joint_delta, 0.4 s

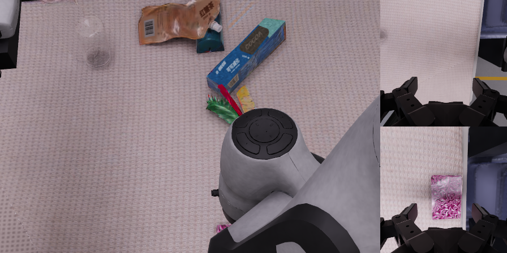R joints 13 -5 30 -174 12 167 80, 221 -68 51, -3 -2 -100, -100 6 3, 84. L joints 0 -41 0 -153 0 113 46, 334 255 322, 2 0 -100, -100 1 -2, 85. Camera 5 44 815, 48 -6 -87, -11 -99 0

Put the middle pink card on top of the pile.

R553332465527565307455501
